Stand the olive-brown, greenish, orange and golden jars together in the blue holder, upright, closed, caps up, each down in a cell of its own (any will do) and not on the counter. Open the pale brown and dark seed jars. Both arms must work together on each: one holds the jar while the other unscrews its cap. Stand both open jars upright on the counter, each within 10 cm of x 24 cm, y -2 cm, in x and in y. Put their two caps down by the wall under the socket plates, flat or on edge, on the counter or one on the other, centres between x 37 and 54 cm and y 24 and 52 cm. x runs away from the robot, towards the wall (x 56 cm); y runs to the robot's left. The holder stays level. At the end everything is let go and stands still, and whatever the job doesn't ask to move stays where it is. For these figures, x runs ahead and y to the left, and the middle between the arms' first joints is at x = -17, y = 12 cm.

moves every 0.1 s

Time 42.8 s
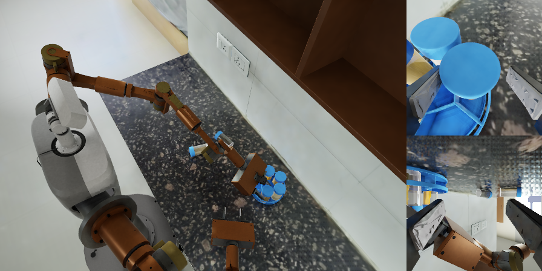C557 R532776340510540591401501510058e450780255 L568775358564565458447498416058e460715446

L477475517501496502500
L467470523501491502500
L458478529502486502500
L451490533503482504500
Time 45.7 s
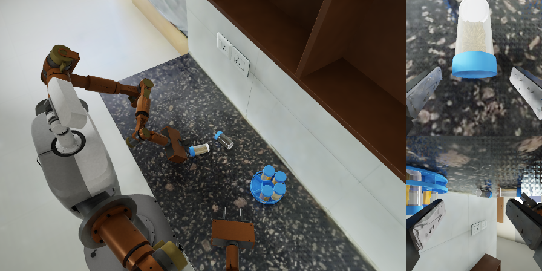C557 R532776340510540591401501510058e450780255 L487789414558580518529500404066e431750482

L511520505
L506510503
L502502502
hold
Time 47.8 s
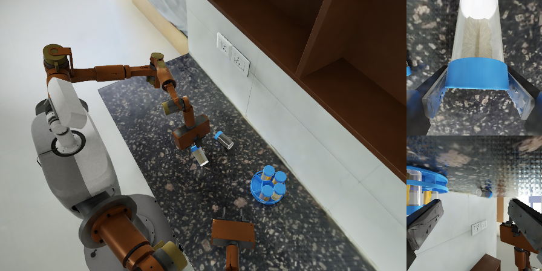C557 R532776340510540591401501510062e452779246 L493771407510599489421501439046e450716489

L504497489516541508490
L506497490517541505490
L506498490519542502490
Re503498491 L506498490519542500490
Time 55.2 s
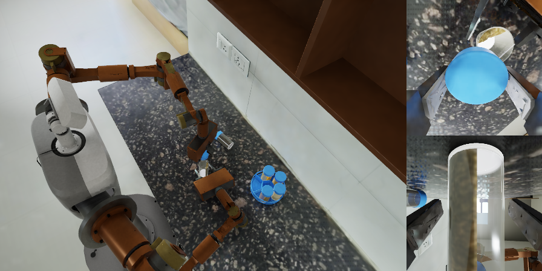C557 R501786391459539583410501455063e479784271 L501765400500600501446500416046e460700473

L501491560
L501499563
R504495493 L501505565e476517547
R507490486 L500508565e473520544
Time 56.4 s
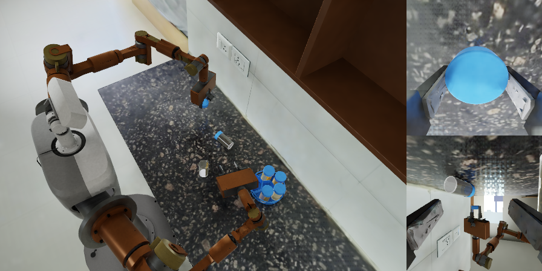C557 R529778392473538589404501471063e492782274 L503774476500600500446500416046e431709519

R508503508e498500512 L499538546
R501500503 L499542538e483525504
R500500500 L499536523e489524499
L498529512
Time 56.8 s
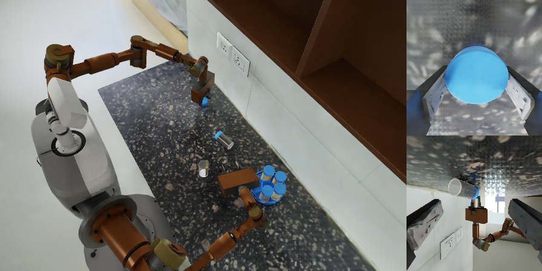C557 R531780393475539589404501473063e491782277 L502791493500600501447501415046e423718521

L499520505
L500515501
L500507499
L499502500
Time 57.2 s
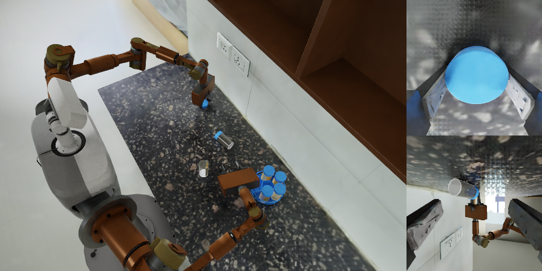C557 R531780393475539589404501473063e491782277 L502796493500600500447500415046e423720521

hold
hold
L500500500500500500521
L501500500500500500521
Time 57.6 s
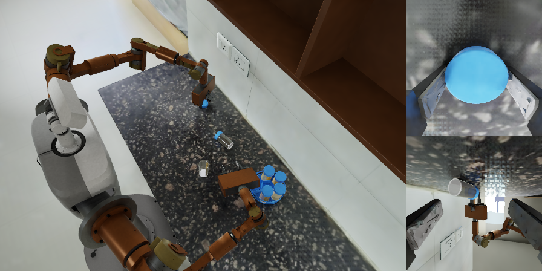C557 R531780393475539589404501473063e491782277 L502796493500600500447500415058e423720521

L500500500500500500516
hold
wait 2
L500489500
L500477500499501500500
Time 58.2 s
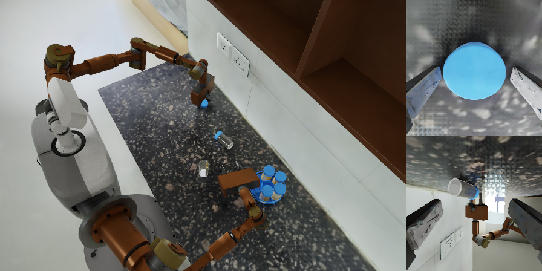C557 R531780393475539589404501473063e491782277 L502794493499600500446500416066e423719521

L503462492500502497500
L506451484502502494500
L512461464500506484500
L516475447498510476500e485520503
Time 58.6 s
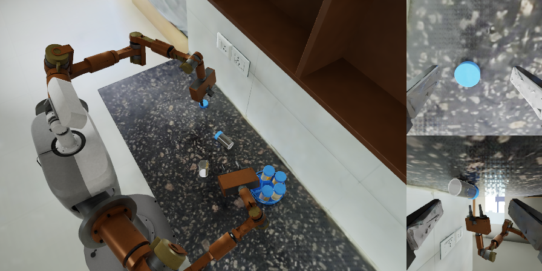C557 R531780393475539589404501473063e491782277 L506776482518598500442510419066e421716524

L515489440487512475500e473537502
L515497437478513475500
L511504444477511484500
L510507445477511492500
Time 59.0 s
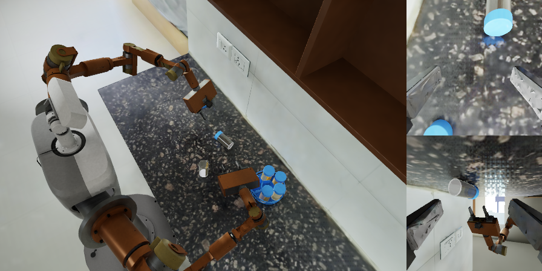C557 R531780393475539589404501473063e491782277 L512776457542585467431507428066e411731523

L510507458484507497500
L507506472492503499500e505519483
L503504486497501500500e503513489
L500502495
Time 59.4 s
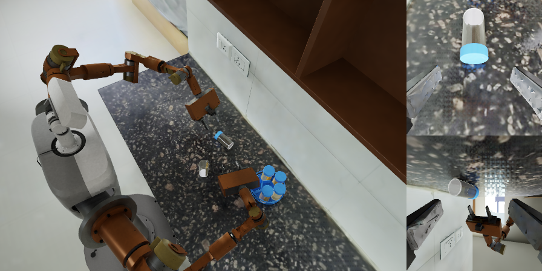C557 R531780393475539589404501473063e491782277 L514777445541579455427499432066e412737518

hold
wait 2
L506509495
L511518490
L514525485
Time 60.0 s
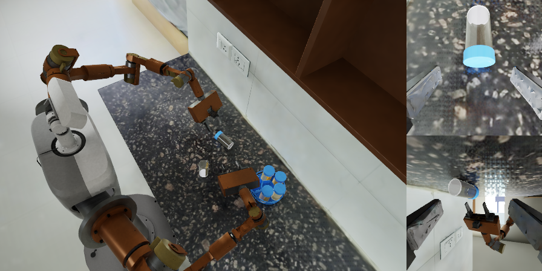C557 R531780393475539589404501473063e491782277 L518782444542579456428499431066e414739515

L516529483
L513525485
L509520488e505513484
L505510494e501509490
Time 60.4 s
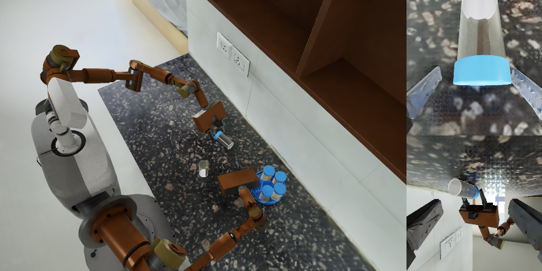C557 R531780393475539589404501473063e491782277 L523791439542579456428499431066e417743508

L501503497
hold
hold
hold
L500500500500499499460
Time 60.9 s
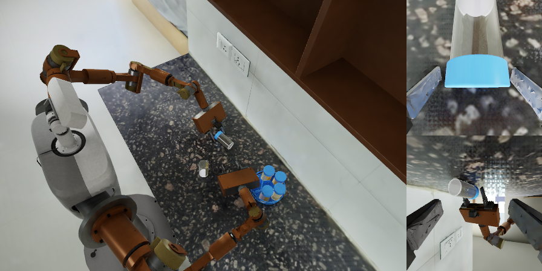C557 R531780393475539589404501473063e491782277 L523792438541579455428499431057e417744507

L500500500500499499460
L500500500500500500460
L500500500500500500460
L500500500500500500460
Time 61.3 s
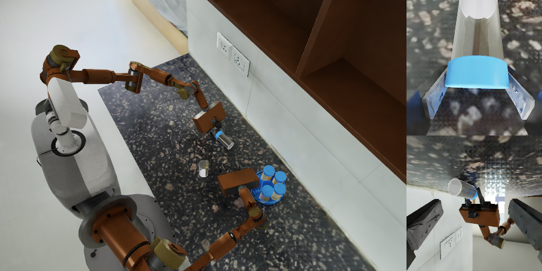C557 R531780393475539589404501473063e491782277 L523792438542579456428500431046e417744507

L500500500500500500460
L500488497503506503490
L500477494506511505490
L503463488513522508490
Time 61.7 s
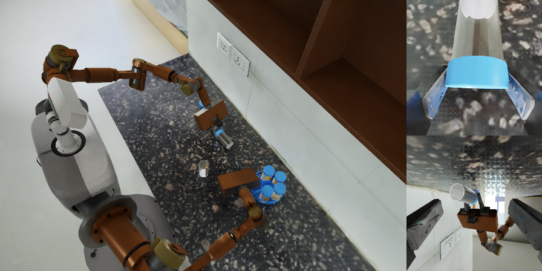C557 R531780393475539589404501473063e491782277 L522787437531585458419500441046e426737505

L502457483519532511490
L505460481523536509490
L505469481524538506490e558450445
L505478480526539503490e545461442
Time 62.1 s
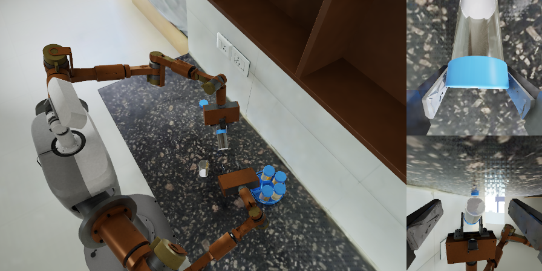C557 R531780393475539589404501473063e491782277 L523773430503598481400501492046e450714489

L504486479526539500490
L504491480526538495490
L504494482525538492490
L505496483523539488490
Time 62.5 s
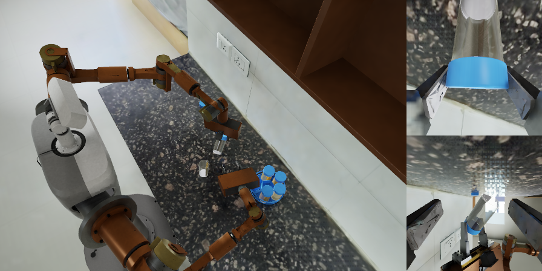C557 R531780393475539589404501473063e491782277 L525770422511598516413501549046e460705472

L505497482521539485490
L505498482519538482490e498504504
L505498482517538480490e494508514
L504501481513538478490
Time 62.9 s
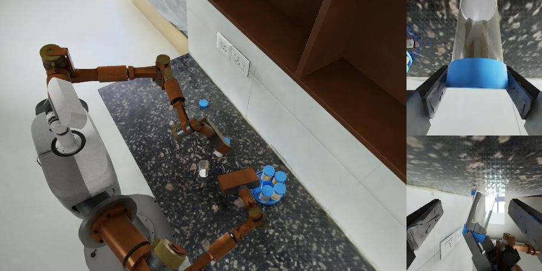C557 R531780393475539589404501473063e491782277 L527768415545586526449501586046e459705473

L505502480509538476490
L504511481505531480490
L503520482503524485490
L501520490502513492490
